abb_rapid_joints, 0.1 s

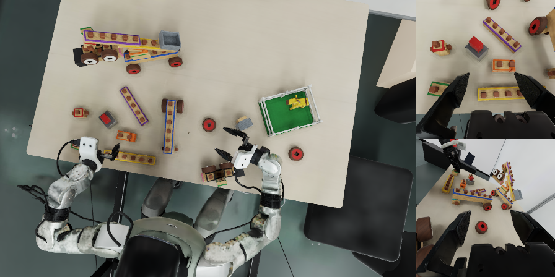R joints -43 -50 26 24 37 -25 66, 328 -83 154, 21 96 -20, 88 -10 45, 71. L joints 28 66 45 -30 -95 59 22, 225 295 87, 68 3 -73, 8 -100 4, 82. Camera 268 -50 935, 7 1 -100, 25 -97 0
T_ROB_R: MoveAbsJ [-43.0,-49.9,25.8,23.9,36.5,-25.4,66.5], vmax, fine, tool0;
T_ROB_R: g_MoveTo 70.9;
T_ROB_L: MoveAbsJ [28.1,66.3,44.5,-30.1,-95.0,58.9,22.1], vmax, fine, tool0;
T_ROB_L: g_MoveTo 81.8;

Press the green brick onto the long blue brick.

T_ROB_R: g_MoveTo 71.9;
T_ROB_L: MoveAbsJ [32.6,66.5,51.1,-25.3,-83.3,62.1,6.1], vmax, fine, tool0;
T_ROB_L: g_MoveTo 82.0;
